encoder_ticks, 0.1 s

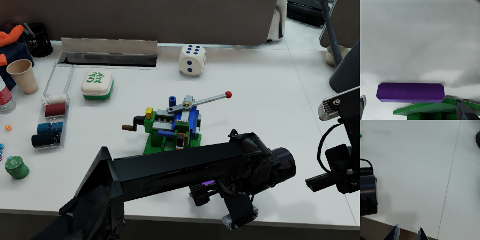R joints 21 47 64 -61 14 -9, 236 -267 267, 72 1 -70, 28 -92 28, 20. L joints -62 149 135 -75 -34 90, 321 -94 27, 47 24 -85, -47 88 -1, 86. Camera -32 -36 616, 68 5 -73, 7 -100 0
2283,2585,2778,1356,2210,1943,20,1342,3742,3586,1197,1659,3071,86

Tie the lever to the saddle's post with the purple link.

2283,2585,2778,1356,2210,1943,20,1350,3746,3571,1220,1661,3079,86
